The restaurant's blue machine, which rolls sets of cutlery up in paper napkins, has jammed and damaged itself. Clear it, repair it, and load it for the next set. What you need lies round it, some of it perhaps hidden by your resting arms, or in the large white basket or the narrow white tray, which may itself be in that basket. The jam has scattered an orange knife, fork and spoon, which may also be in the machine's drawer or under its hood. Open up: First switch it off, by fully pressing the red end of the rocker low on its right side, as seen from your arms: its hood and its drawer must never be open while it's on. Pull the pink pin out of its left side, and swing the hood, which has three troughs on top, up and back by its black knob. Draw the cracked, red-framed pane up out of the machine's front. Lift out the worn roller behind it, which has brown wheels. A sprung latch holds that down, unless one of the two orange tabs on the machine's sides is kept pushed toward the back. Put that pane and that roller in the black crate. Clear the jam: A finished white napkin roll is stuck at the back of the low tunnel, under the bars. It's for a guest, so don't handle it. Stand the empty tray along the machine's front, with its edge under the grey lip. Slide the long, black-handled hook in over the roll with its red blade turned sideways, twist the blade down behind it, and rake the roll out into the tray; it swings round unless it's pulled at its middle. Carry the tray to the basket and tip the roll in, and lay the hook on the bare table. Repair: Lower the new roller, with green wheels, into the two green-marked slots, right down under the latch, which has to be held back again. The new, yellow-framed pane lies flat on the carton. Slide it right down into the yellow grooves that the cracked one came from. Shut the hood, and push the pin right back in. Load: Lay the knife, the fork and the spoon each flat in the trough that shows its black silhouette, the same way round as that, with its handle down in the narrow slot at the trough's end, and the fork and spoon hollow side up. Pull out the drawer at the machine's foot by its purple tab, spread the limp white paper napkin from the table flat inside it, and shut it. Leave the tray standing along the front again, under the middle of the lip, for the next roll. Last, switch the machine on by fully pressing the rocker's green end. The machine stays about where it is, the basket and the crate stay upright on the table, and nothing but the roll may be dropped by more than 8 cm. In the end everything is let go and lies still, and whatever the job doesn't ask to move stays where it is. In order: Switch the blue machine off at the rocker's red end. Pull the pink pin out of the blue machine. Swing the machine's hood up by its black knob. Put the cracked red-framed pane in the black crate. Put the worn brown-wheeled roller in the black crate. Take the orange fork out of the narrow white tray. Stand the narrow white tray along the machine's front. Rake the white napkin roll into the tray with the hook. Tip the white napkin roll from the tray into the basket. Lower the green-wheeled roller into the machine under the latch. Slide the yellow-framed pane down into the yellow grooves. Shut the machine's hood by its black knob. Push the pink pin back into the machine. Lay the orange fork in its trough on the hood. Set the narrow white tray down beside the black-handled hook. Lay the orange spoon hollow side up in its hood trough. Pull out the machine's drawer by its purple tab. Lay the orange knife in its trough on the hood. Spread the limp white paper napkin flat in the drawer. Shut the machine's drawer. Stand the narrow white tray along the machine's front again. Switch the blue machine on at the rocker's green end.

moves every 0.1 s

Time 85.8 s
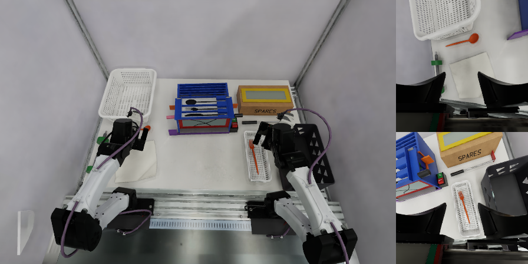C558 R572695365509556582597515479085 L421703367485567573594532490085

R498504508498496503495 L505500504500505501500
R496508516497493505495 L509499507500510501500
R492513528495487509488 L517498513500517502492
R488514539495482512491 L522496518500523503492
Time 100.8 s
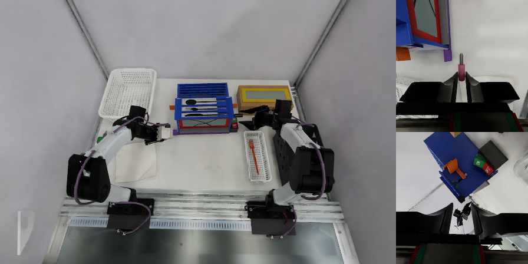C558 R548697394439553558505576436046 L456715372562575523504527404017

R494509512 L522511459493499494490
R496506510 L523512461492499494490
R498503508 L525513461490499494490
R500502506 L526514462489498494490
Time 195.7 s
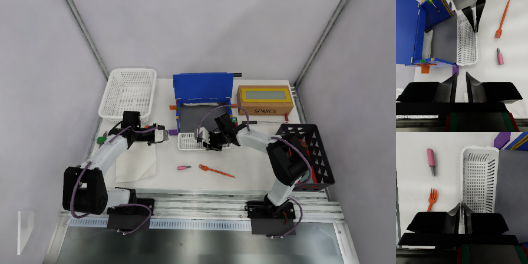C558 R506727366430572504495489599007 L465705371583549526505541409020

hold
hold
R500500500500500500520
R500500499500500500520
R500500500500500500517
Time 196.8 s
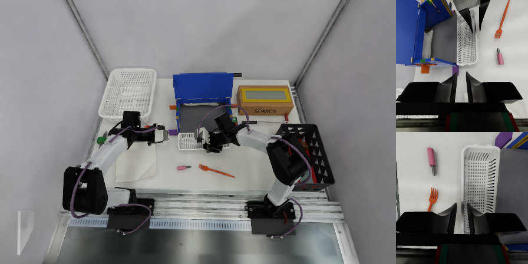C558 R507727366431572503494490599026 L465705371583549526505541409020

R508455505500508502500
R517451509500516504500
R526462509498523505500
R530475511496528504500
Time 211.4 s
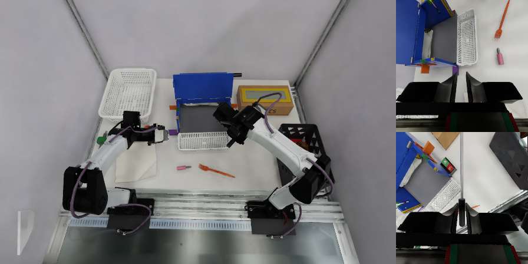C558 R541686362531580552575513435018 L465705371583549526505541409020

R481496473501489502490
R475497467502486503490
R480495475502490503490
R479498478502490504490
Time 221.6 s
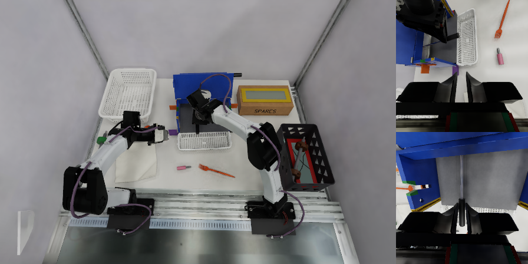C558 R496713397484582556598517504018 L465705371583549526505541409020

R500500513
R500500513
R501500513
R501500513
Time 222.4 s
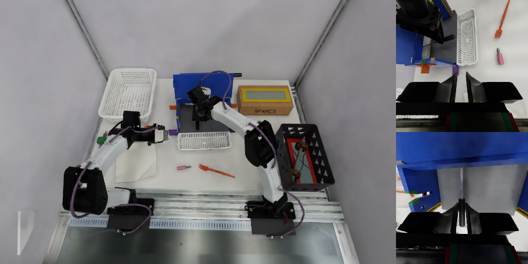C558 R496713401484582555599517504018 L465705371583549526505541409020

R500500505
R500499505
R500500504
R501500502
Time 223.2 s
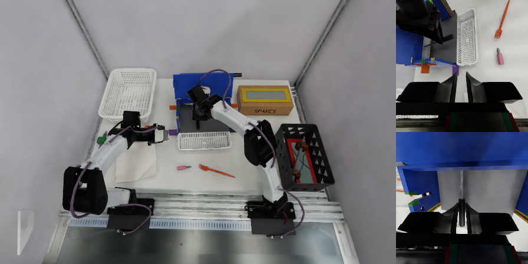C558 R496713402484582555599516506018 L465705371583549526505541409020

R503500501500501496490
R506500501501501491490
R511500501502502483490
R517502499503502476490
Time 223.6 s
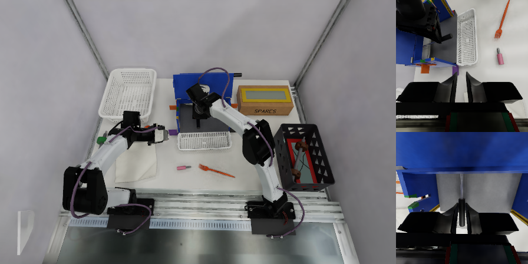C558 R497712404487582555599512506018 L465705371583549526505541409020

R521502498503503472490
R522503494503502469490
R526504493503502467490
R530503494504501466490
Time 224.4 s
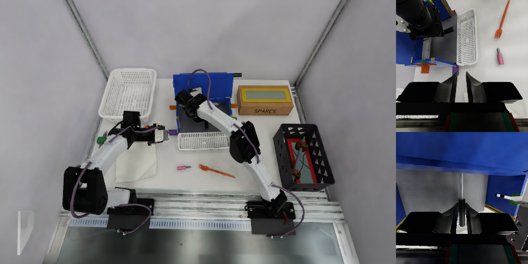C558 R507716405527576559593463505018 L465705371583549526505541409020

R532497496506500465490
R532496497507499465490
R525496497505499473490
R519496496503499480490
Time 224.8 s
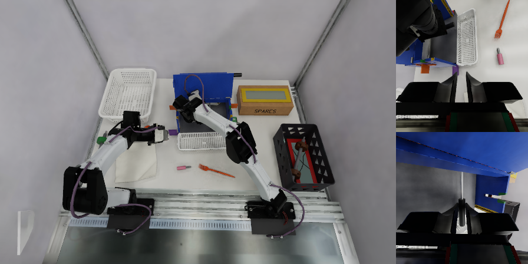C558 R514716405544564563581441503018 L465705371583549526505541409020

R514496485502500486490
R512498474502500488490
R510499464502500490490
R506492459502500494490
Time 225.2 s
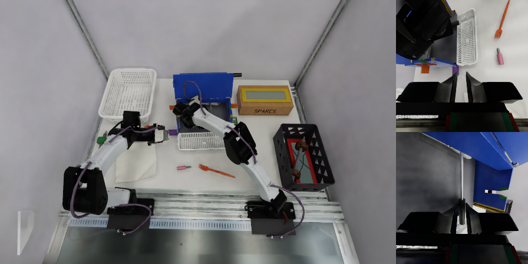C558 R517719402550559563574433504017 L465705371583549526505541409020

R502483462504500498490
R502481466504501500490
R505483470504501499490
R507485477503501498490
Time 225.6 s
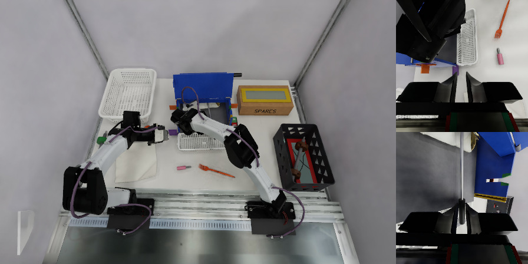C558 R516719393550559564574433505017 L465705371583549526505541409020

R508486479503501498490
R507485481503501498490
R507484480503501498490
R507484480503501498490
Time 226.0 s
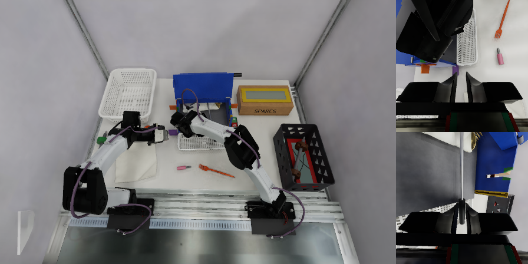C558 R516719390550559563574433504017 L465705371583549526505541409020

R507484479503501498490
R508484479503501498490
R508484481503501498490
R508485484503500497490
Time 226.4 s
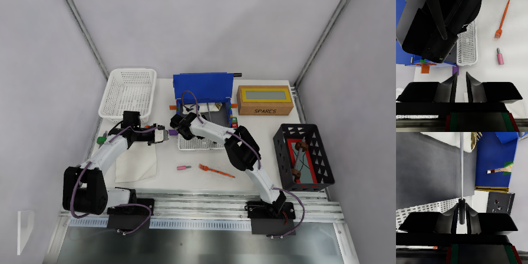C558 R516719387550559563575433504017 L465705371583549526505541409020

R508485487503500497490
R508485489503500497490
R508485490503500497490
R507485490503500497490
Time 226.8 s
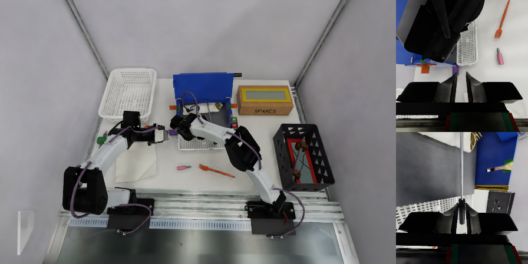C558 R516718386550559563574433504017 L465705371583549526505541409020

R507486492503500497490
R506489496503500498490
R505494500503501498490
R503497502
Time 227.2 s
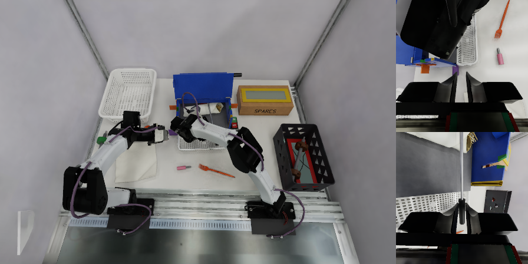C558 R518716383551558564573432504017 L465705371583549526505541409020

R501498503
R500498504
R499499504
R498499504
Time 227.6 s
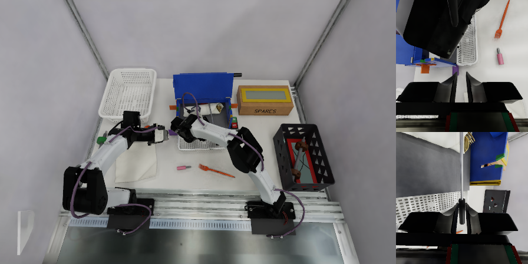C558 R518715383551557564573431503017 L465705371583549526505541409020

R498500504
R498499504
R498499504
R498500504
R498499503
R498499503
R498499503
R498499503
R498500502
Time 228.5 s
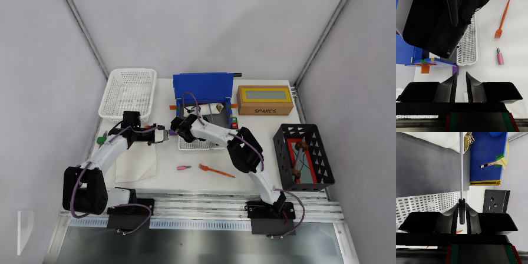C558 R518715383552557564573431503017 L465705371583549526505541409020

R498500502
R498501503
R498501503
R499500498500500500490
R500500494
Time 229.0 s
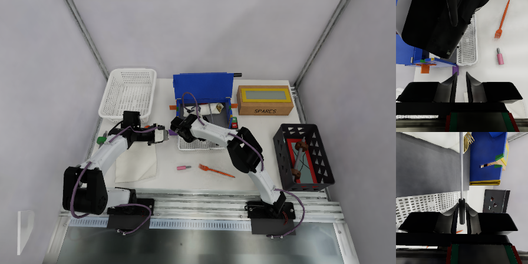C558 R518715383552557564573431503017 L465705371583549526505541409020

R502500486498501500490
R504500479497501500490
R506500469496501500490
R508501461495500499490
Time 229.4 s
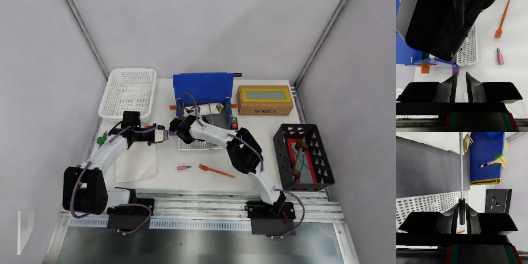C558 R517715383551556566574433499017 L465705371583549526505541409020

R510501452493500498490
R513500442490500497490
R517501434486500496490
R522506426482500494490
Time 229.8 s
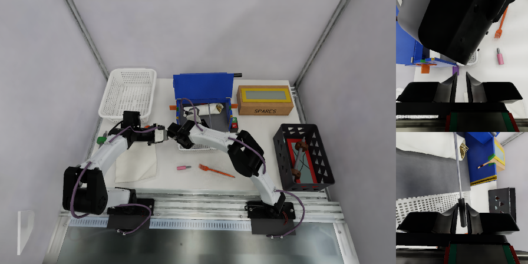C558 R514712380548548574578439489019 L465705371583549526505541409020

R524510430478500492490
R526512427475500490490
R527512434474500489490
R529513430473500489490
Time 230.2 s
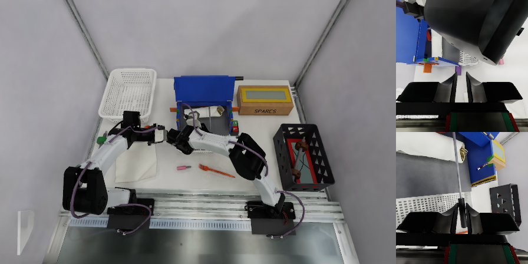C558 R513712376546546576580441487019 L465705371583549526505541409020

R530513432472500488490
R530513434471500487490
R530513430471499487490
R530514433471499488490
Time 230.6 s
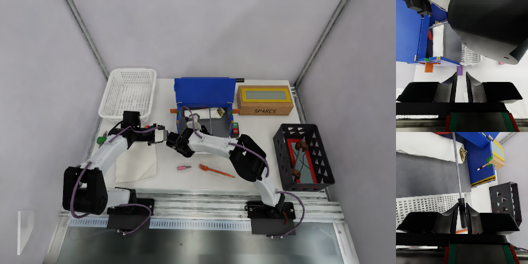C558 R513711373546545576580442486019 L465705371583549526505541409020

R530514435470499488490
R530514431470500488490
R529515434470500488490
R530515435470500488490
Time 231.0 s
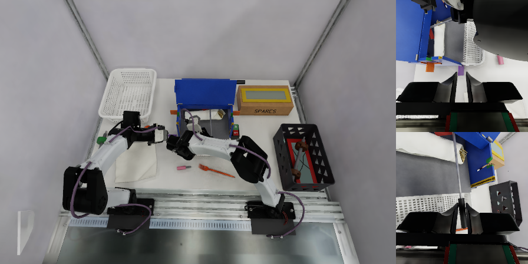C558 R514711371545545577581442486019 L465705371583549526505541409020

R531515431469500487490
R531515433469500487490
R530515435469500487490
R531516432469500487490
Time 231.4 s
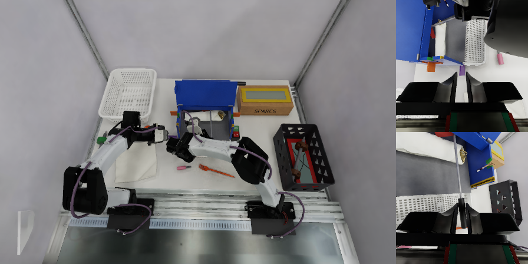C558 R514711369545545578581443487019 L465705371583549526505541409020

R531516434469500487490
R531516435469500487490
R531516437469501487490
R531517435469501487490
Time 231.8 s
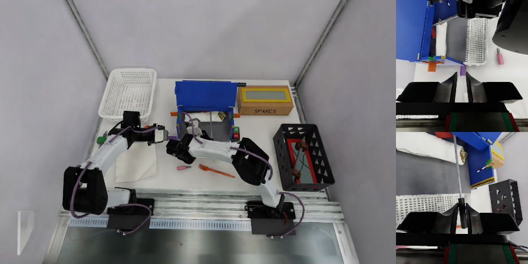C558 R514710367544544578581443487019 L465705371583549526505541409020

R532517436468501487490
R532517436468501486490
R532517437468501486490
R532517438468501486490
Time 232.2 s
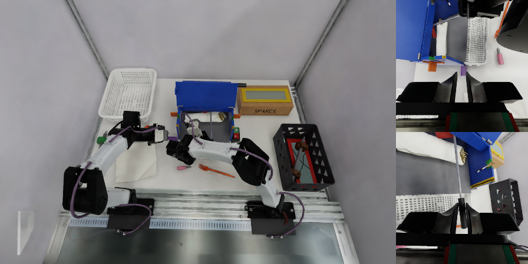C558 R514710367544544578581443487019 L465705371583549526505541409020

R532517435468501486490
R532517435468501486490
R532517436468501486490
R533517437468501486490
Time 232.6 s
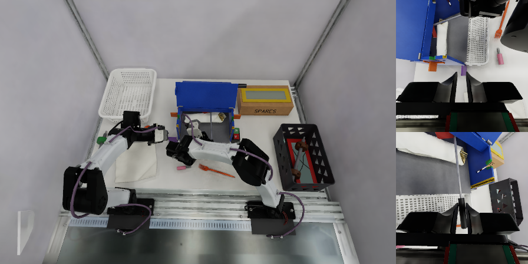C558 R514710366544544578581444486019 L465705371583549526505541409020

R532517438468501486490
R533517435468501486490
R533518436468501486490
R533518436468501486490
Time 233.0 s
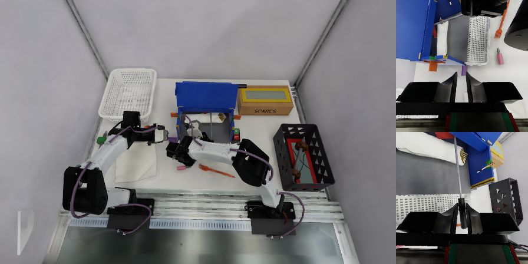C558 R514710365543544579581444487019 L465705371583549526505541409020

R532517437467501486490
R532518435467501486490
R532518436467501486490
R532517436467501486490
R533518437467501486490
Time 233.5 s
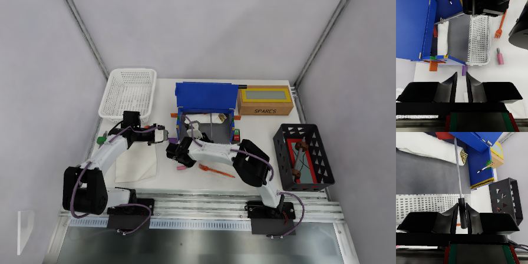C558 R514710365543544579581444487019 L465705371583549526505541409020

R533518437467501486490
R533518438467501486490
R532518438467502486490
R533519436467502486490
R533519436467502486490
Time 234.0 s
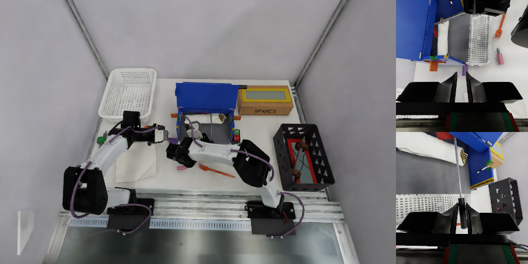C558 R514710364543544579582444487019 L465705371583549526505541409020

R533519436467502486490
R533518437467501486490
R533518437467501486490
R533519437467501486490
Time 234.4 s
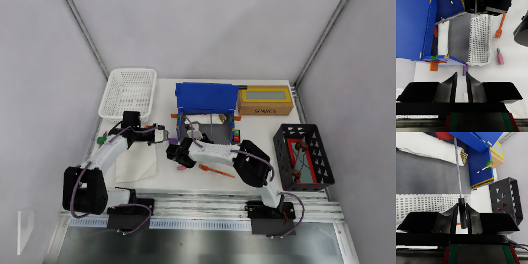C558 R514710364543544579582444487019 L465705371583549526505541409020

R533519438467502486490
R533519436467502486490
R533519436467502486490
R533519436467502486490
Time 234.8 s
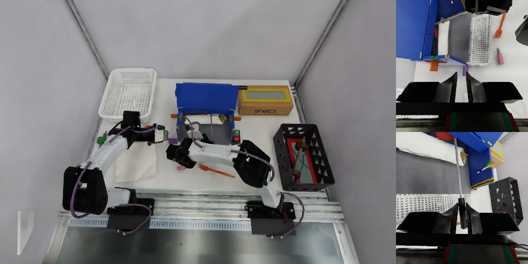C558 R514710363543544579582444487019 L465705371583549526505541409020

R533519436467502486490
R533519437467501486490
R533519437467501486490
R533519437467501486490
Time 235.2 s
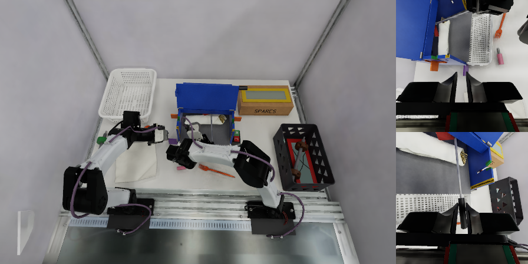C558 R514710363542544579582444487019 L465705371583549526505541409020

R533519438467502486490
R533519438467502486490
R533519438467502486490
R533519438467502486490
R533519438467502486490
R533519438467502486490
R533519438467502486490
R533519438467502486490
R533519438467502486490
R533519438467502486490
R533519438467502486490
R533519438467502486490
R533519438467502486490
R533519438467502486490
R533519438467502486490
R533519438467502486490
R533519438467502486490
R533519438467502486490
R533519438467502486490
R533519438467502486490
R533519438467502486490
R533519438467502486490
R533519438467502486490
R500500500500500500490
hold
R500501498
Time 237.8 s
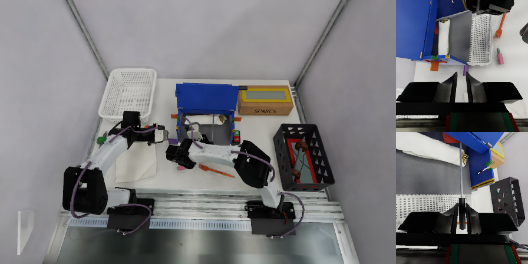C558 R513710363541544580583446487017 L465705371583549526505541409020

R503502496497500498484
R505503496497500497484
R505503496497500497484
R506503496497500497490
R506503496497500497490
R506505497497500497490
R506507498497500496490
R507510499498499496490
R507512500498499495490
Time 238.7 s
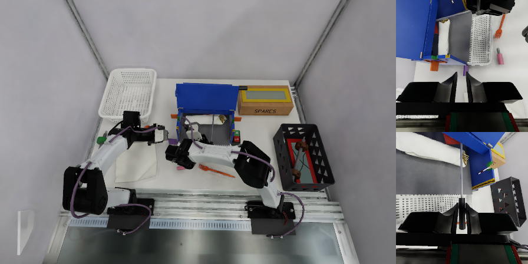C558 R512710363541544580583446487017 L465705371583549526505541409020

R507513500498499495490
R508513502497498495490
R510514504497497494490
R510514504496497494490
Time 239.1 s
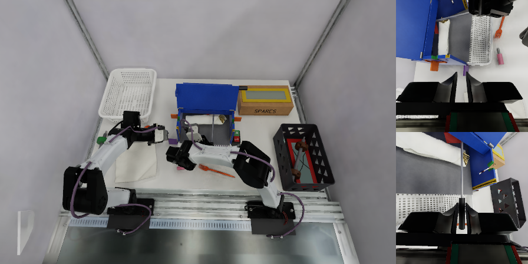C558 R513711363540542581582444488017 L465705371583549526505541409020

R510511506496497495490
R511509508495497496490
R511508508495497497490
R500500500500500500490
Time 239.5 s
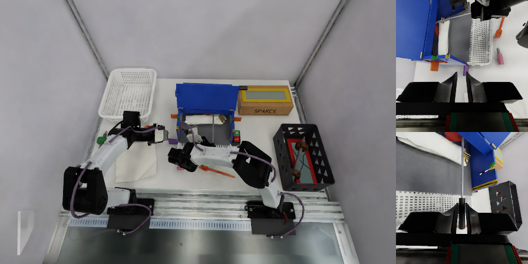C558 R514713363540541582580440491017 L465705371583549526505541409020

R500500500500500500490
hold
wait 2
R501503501499499504490
R502504500498498508490
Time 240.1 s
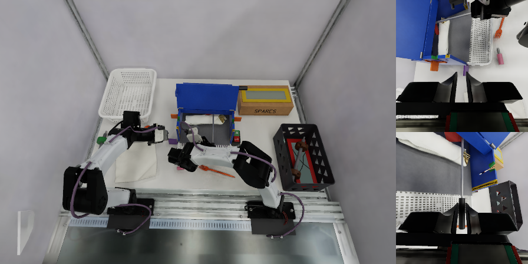C558 R514713363540541582580441491017 L465705371583549526505541409020

R505506499496496515490
R506507498493495521490
R505506501492495519490
R501506505490495515490
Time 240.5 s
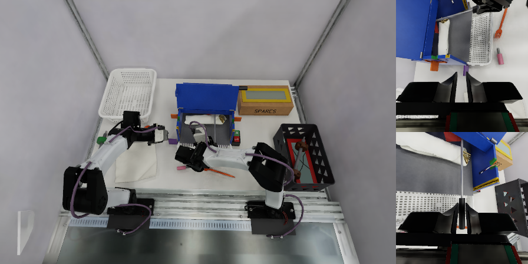C558 R517713363531546584588453493017 L465705371583549526505541409020

R499510508491495508490
R499512512492496504490
R497511514494497501490
R495508517495497500490
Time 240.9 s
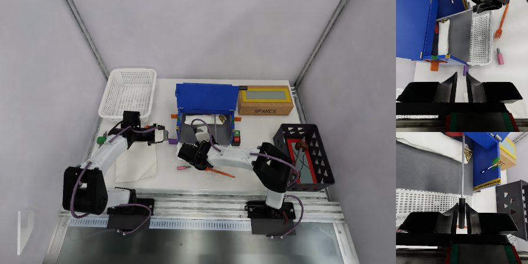C558 R519714364529549582588452498017 L465705371583549526505541409020

R494507517497498501490
R493508518498498496490
R491508520499499492490
R490508519500499487490
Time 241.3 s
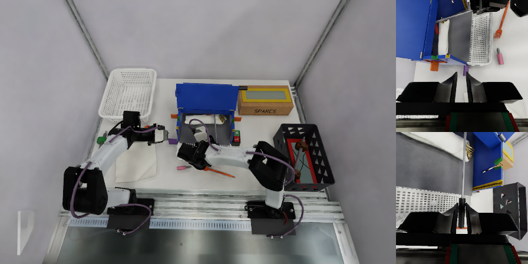C558 R520717364533549580582443501018 L465705371583549526505541409020

R490505517502499483490
R491499516503499488490
R491494514504499494490
R492492511504499499490
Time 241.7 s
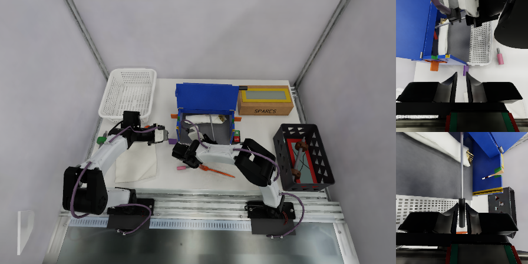C558 R517717369538542582576435498017 L465705371583549526505541409020

R499499502499499498484
R502504499496499498484
R502504498496499498484
R502505498496499498490
